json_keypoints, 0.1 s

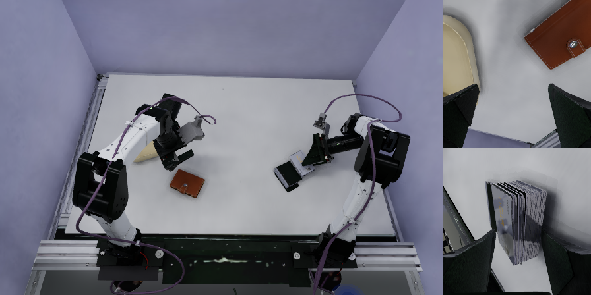R 327 -293 34, 4 81 -59, 33 -57 -76, 54. L 301 209 99, 11 -18 -98, -89 -45 -2, 86. Camera -165 54 957, 51 -3 -86, 1 -100 4
{"right": {"points": [322.0, -389.7, 104.7, 314.8, -271.9, 61.9, 338.8, -313.6, 6.2]}, "left": {"points": [286.8, 230.8, 215.8, 253.4, 184.8, 97.6, 347.6, 232.5, 99.7]}}

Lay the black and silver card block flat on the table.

{"right": {"points": [330.8, -409.2, 116.2, 322.3, -291.5, 73.3, 345.9, -333.7, 17.0]}, "left": {"points": [267.3, 199.0, 213.8, 214.6, 173.6, 96.3, 320.7, 174.0, 96.6]}}
